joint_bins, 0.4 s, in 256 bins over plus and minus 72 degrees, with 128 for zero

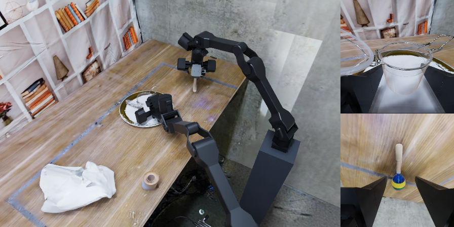R joints -13 136 127 -66 17 -131, 497 -419 96, 17 -34 -92, 90 43 1, 59. L joints -35 160 120 26 -14 -3, 614 -135 40, 91 -35 -23, -36 -93 0, 73. Camera 42 595 848, 37 -62 -69, -86 -51 0

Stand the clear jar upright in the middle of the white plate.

124 135 126 136 122 124 130 128 128 128 128 127 128 255
